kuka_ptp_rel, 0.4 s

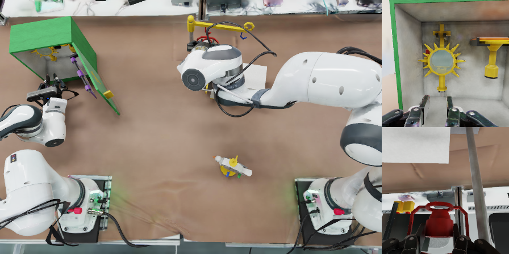R joints 51 25 3 -96 -72 126 -73, 576 -20 289, 81 -15 -57, 18 98 -1, 40. L joints 113 77 -59 -148 -148 125 -119, 536 712 110, 96 28 -8, 28 -96 0, 27. Camera -38 26 1051, 32 2 -95, 0 -100 -2

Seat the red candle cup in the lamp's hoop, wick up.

R: PTP_REL {A1 -0.12, A2 -0.07, A3 0.15, A4 -0.09, A5 -0.09, A6 -0.04, A7 0.05}
R: GRIP(0.2)
